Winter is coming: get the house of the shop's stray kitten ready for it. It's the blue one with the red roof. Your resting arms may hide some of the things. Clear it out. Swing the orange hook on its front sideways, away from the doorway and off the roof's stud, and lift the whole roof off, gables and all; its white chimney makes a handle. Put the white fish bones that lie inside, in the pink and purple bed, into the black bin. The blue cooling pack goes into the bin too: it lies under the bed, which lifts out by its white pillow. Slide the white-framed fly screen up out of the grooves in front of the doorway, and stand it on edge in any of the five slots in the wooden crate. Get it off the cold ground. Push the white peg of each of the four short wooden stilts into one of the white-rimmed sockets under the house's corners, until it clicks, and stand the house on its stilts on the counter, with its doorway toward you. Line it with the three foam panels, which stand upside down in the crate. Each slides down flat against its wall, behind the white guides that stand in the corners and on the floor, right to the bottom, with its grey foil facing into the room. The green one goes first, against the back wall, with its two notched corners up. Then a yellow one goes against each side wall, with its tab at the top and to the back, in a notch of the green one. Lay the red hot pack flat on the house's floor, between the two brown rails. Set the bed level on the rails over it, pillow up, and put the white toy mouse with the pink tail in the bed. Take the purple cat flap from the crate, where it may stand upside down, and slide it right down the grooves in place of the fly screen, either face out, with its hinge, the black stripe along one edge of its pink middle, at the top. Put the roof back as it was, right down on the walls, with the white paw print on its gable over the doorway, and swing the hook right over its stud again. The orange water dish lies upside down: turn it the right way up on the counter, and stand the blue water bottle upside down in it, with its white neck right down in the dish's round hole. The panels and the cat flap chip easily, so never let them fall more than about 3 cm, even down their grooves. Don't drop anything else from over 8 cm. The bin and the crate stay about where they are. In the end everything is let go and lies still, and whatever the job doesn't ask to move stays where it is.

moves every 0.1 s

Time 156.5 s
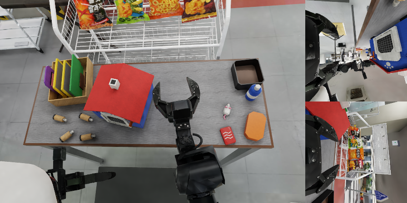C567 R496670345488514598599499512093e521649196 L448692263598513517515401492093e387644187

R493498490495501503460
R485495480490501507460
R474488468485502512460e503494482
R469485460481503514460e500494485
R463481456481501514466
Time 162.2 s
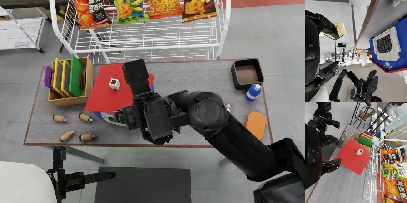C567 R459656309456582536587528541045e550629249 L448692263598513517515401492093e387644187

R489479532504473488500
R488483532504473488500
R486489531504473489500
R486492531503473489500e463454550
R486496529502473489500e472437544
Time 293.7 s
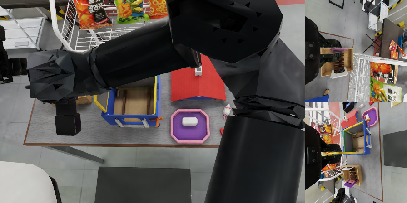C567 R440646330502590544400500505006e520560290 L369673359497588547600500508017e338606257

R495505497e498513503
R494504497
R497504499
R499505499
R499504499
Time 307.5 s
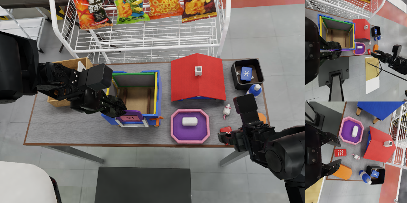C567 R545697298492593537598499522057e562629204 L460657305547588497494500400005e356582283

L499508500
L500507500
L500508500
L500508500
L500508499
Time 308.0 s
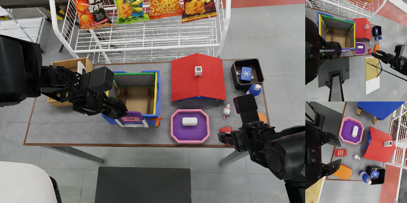C567 R545697298492593537598499522057e562629204 L460660305547588497494500400005e356583282

L500508499
L500508499
L500507500
L500508500
L500508499e502509500
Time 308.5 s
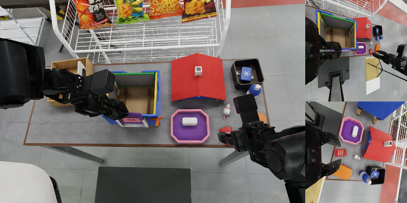C567 R545697298492593537598499522057e562629204 L460663306547588498494500400005e356585282

L500508499
L501507499
L501507499
L500507499
L500505499
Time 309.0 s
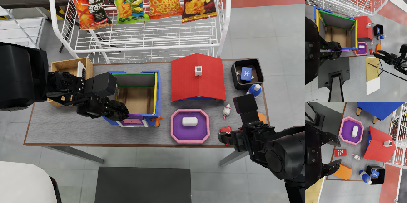C567 R545697298492593537598499522057e562629204 L460666305547588498494500400005e356587282

L500503499
hold
hold
hold
hold
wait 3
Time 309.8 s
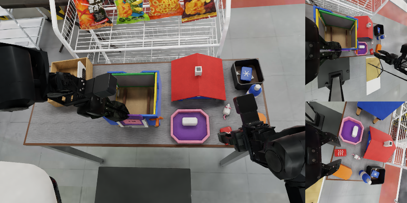C567 R545697298492593537598499522057e562628204 L460666305547588497494500400005e357587282

R500507500 L500500500500499501515
R500513500 L500499500500499501515
R498520498 L501498500500500500512
R499524498e512487500 L500498501500500499505
R498522497e513486501 L500490500
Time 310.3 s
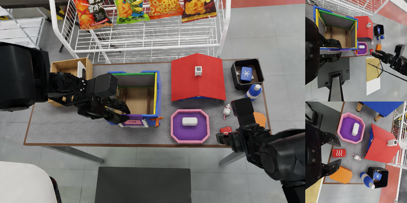C567 R545705299492592538598499521057e564626203 L460666305547588497495500400018e357587282

R501519496 L498483500
R499512498 L500477501
R499507499 L500477502
R500503500 L500482501
Re505494503 L500488501
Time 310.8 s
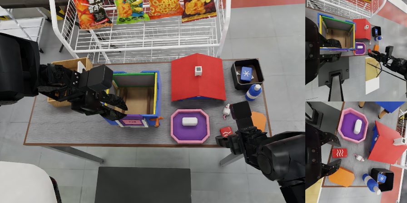C567 R545710298492593537598500521057e565624203 L460657305547588498495500400018e357583282

R500500500499500501460e506494503 L499494500
R500501500499500500460 L499497500
R500500501500500500460
R499500501500499500460
R499500501500500500460
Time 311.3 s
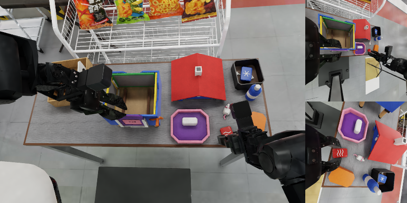C567 R545710298492593536598500522042e567623204 L460656305547588498495500400018e356583282

R499500501500500500460
hold
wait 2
R499489500 L490497502500499499500
R499479500 L480494504500497497500
R493466506 L466491508501494495500
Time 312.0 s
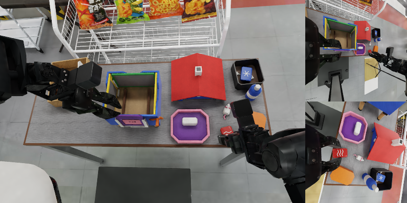C567 R544705297492594534598500521042e567623205 L454654306550587499498500400018e350582277

R486460509e501502511 L458489508501493493500
R474457517e496509523 L453489509501492493500
R469460520 L453490509501492493500
R461462521 L454490508500493493500e464501451
R462462521e521473534 L453490508500493493500e470500451
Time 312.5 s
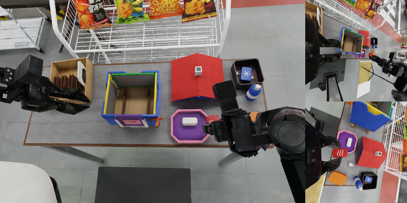C567 R530687302492593536598500521042e565627216 L433648310560580506509501400018e330581257

R464464518e527462535 L454489509501492493500
R464466514 L453490508500492493500
R460467515 L460492507500493494500
R459466517e499484542 L465495507500494496500
R457470518e493489543 L478497504500497497500
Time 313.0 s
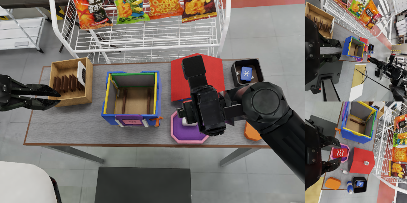C567 R510669310492593535598501520042e571615236 L413642313568572514520500402018e321577236

R457475518 L486500503500497499500
R451482519 L494501500
R450487520e483485546 L498501500
R451492520
R450496520
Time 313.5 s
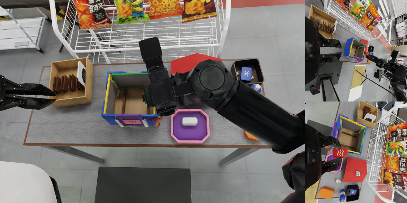C567 R486661320492593536598500521042e561612258 L409642314568571516523500403018e320576234

R449498520
R450498521
R457504518
R464510515
R479523508e486495512
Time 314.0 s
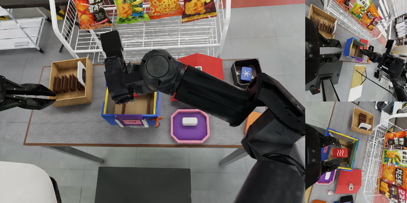C567 R461664329491593536598501522042e543611274 L409642314568571516522500403018e320576234

R492532503e498493505
R503537501
R502539499
R501540497
R500540497
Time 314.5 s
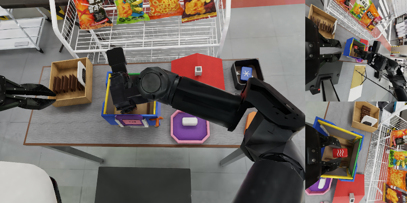C567 R460683330492593537598500522042e542613274 L409642314568571516522500403018e320576234

R500533497e497505498
R500527497e498503499
R501517500
R500511499
R500505499
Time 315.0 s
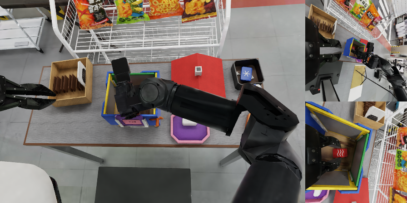C567 R461693329492593536598500522042e541615273 L409642314568571516522500403018e320576234

hold
R499500500500500500515
R499500500500500500515
R500500500500500500513
R500500500500500500506
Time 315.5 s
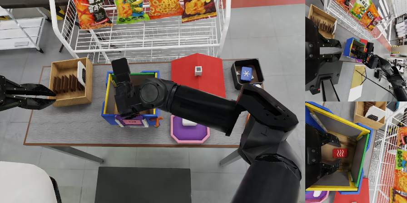C567 R460693329492593536598500522054e541615273 L409642314568571516522500403018e320576234

hold
hold
hold
R500488500
R500475500
R499457503
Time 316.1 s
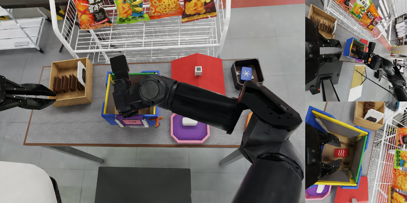C567 R461689329493593535598499522055e541614274 L409642314568571516522500403018e320576234

R499447503
R499442504
R499443503
R512454499501491501487e520463504
R525464494501484501487e531458496
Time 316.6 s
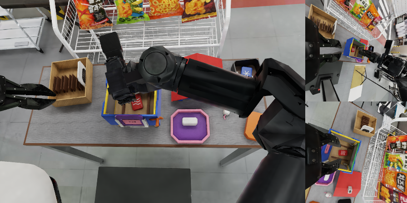C567 R463663327488593534595501530049e548601276 L409642314568571516522500403018e320576234

R544477491501480498490
R547485485500475498500
R548497487500474498500
R544505489500474499500
R539519488499474499500
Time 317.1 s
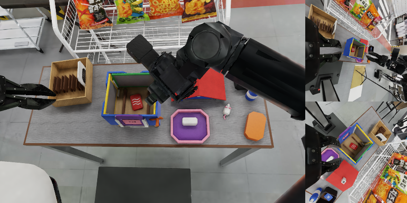C567 R486661321477594525571499571043e563592267 L409642314568571516522500403018e320576234

R535528488499475499500
R531537484499473499500
R534545482499469499500e527487467
R538553479498464498500e527484465
R542560472497459497500e523489466
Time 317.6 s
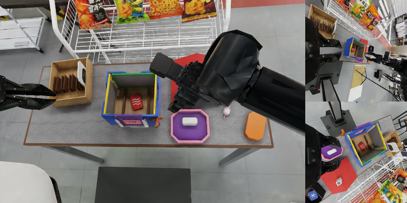C567 R498676321469593518543497590043e570593257 L409642314568571516522500403018e320576234

R541558467496460496500e518495472
R539555464494463495500e512500478
R530541471495476496500e506503488
R516522486497492499500
R504506498
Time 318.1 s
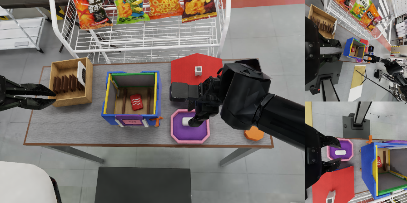C567 R510693312469595501504500600043e574593250 L409642314568571516522500403018e320576234

R502502499
hold
hold
R500507499
R499513498
R499520498
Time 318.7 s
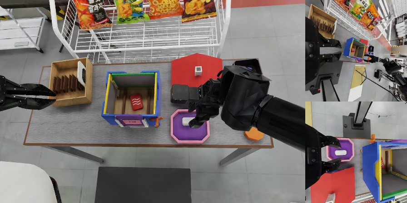C567 R510697311469595501504500600043e574594250 L409642314568571516522500403018e320576234

R499524499
R501522498
R501518498
R500511499
R500507499
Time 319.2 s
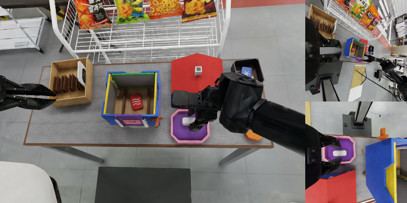C567 R510705311469595501504500600043e572597252 L409642314568571516522500403018e320576234

R499504500
R499502500
R499501500500500499460
R500501501500501499460
R498500500500500500468
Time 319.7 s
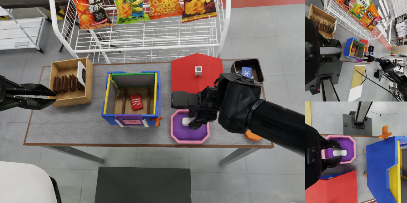C567 R510706311470595501504500600026e571598252 L409642314568571516522500403018e320576234

R498500500500500501475
R498500500500500501475
R499500500500500500475
hold
R499490501
R499479501
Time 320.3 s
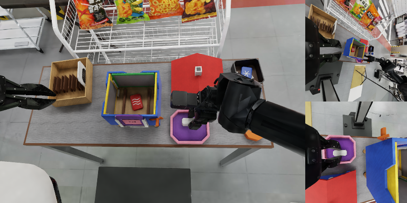C567 R510704310470595500504501600026e572596252 L409642314568571516522500403018e320576234

R498463503
R497453503
R496446505
R495443505
R495442505
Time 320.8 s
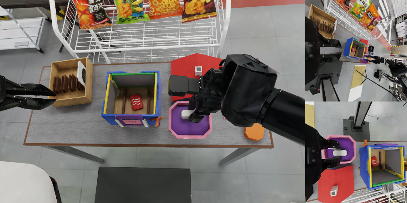C567 R510683310470595500505502600026e575589249 L409642314568571516522500403018e320576234

R495443505
R492447506
R489450507
R482460510e494497513
R476468512e490501520
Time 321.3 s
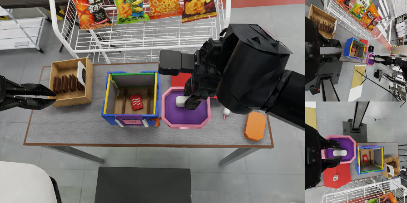C567 R504657313470595501505501600026e574583252 L409642314568571516522500403018e320576234

R466481513
R460489516
R455497519501500501490
R452502521
R450505520500501500490
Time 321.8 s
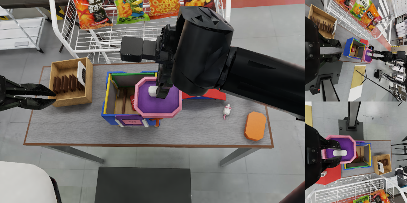C567 R482654322469595502505500600026e561586270 L409642314568571516522500403018e320576234

R449506520
R449505520
R451506520
R468509514
R485513507
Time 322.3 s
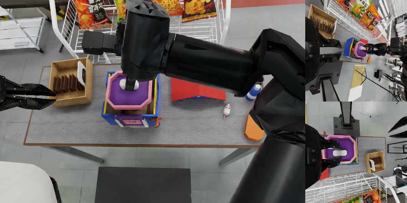C567 R461658330469595502505500600026e542590283 L409642314568571516522500403018e320576234

R496511502
R498507500
R499503500
R499502500
hold
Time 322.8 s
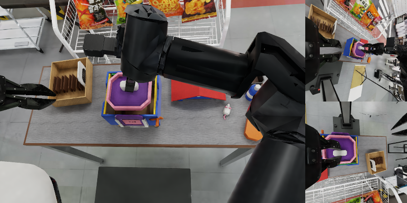C567 R460661331469595502506500600026e541592283 L409642314568571516522500403018e320576234

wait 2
R499506500
R500511499500500499490
R500523498
R500531499
R501536497
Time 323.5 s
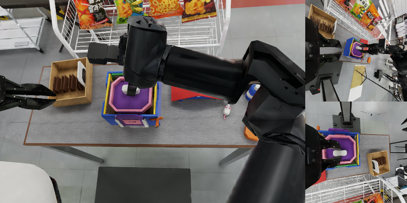C567 R460669331470595502506499600026e540596283 L409642314568571516522500403018e320576234

R500535497
R500532498
R500531498
R501523499
R500516498
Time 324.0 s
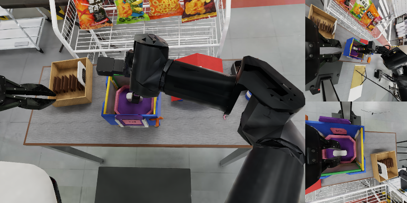C567 R460685330470595502506500600026e539604281 L409642314568571516522500403018e320576234

R500508500
R500505499
R500502500
hold
R500501500500500500517
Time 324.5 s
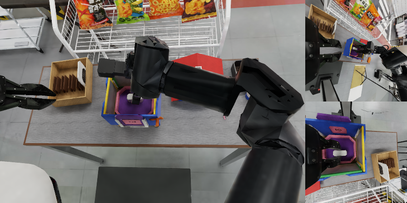C567 R460687330470595502506500600026e539605280 L409642314568571516522500403018e320576234

R500501500500500500517
R500501500500500500515
R500500500500500500507
hold
hold
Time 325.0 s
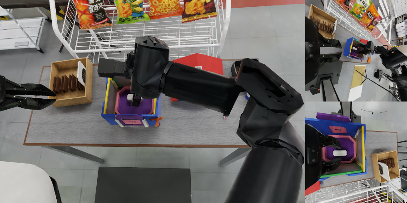C567 R460687330470595502506500600042e539604280 L409642314568571516522500403018e320576234

hold
R500488500
R500476500
R499458502
R499448502
R505450503502503501500
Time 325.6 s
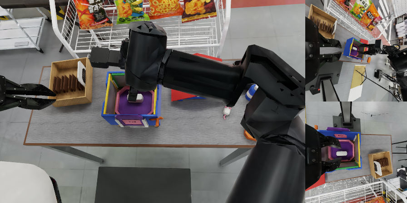C567 R461671330470596501507501600042e540598282 L409642314568571516522500403018e320576234

R513457501501507500500
R530475498500516500500
R542488497501524501500
R550499492500527501500
R548499490500527501500
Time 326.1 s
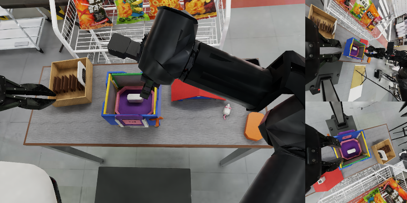C567 R475663328472596509534501594042e548598277 L409642314568571516522500403018e320576234

R559496496501532500500e538482475
R570495496501538500500e543488466
R575500494501542500500e547489457
R578505493501545500500e549489450
R580516492499546500500e546492446
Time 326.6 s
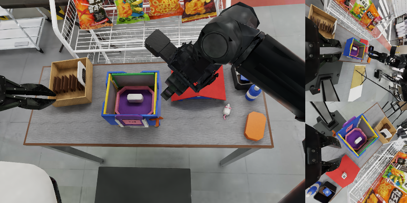C567 R500665326479595525576500565042e564593264 L409642314568571516522500403018e320576234

R576526490498544499500e538497448
R558533488498533498500
R538533488499526501500
R541535489499527500500
R541535489499527500500
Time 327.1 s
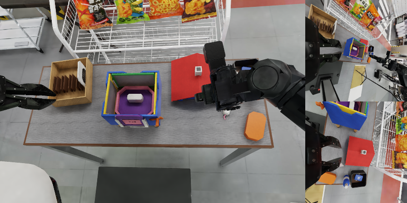C567 R528680324497595532600500509042e576593244 L409642314568571516522500403018e320576234

R540535489499527500500
R541535489498528500500
R534530490498523500500
R529525492499518500500
R519516494500512500500
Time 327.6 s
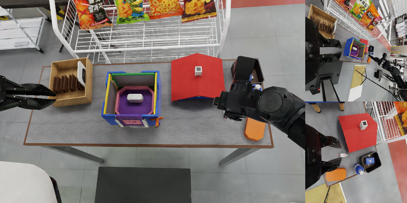C567 R545695321510595530595500469042e578594238 L409642314568571516522500403018e320576234

R512510495499508500500
R505504498499504500500
R502502500
hold
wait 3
R500506500
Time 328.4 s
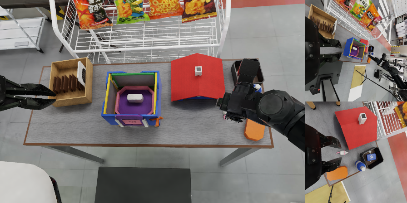C567 R547697320511595528593500464042e578595238 L409642314568571516522500403018e320576234

R500512501501501500500
R501519501
R501523501
R501521501
R501516501
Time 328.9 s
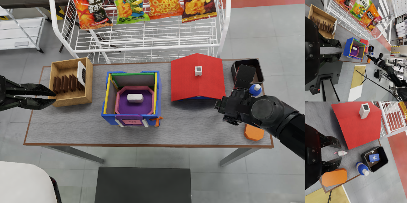C567 R547706321512595529593500463042e577599239 L409642314568571516522500403018e320576234

R501510501
R501507501
R501503501
R500501500
R500501500500500500460
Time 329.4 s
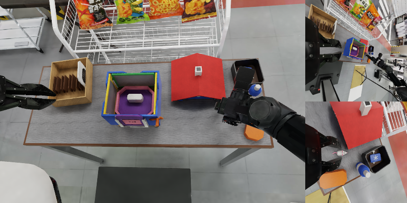C567 R548709321512595529593500463037e576601240 L409642314568571516522500403018e320576234

R500501500500500500460
R500500501500500500469
R500500501500500501478
R500500501500500501478
R500500500500500500478
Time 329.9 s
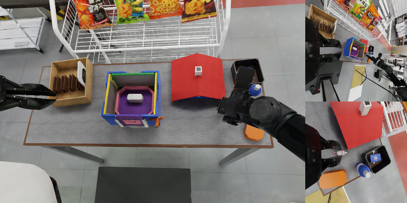C567 R548709322511595529593500463023e576600240 L409642314568571516522500403018e320576234

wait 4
R500489500
R500478500
R494461503501494500490
R486451503501487500490
R477446505501479501490
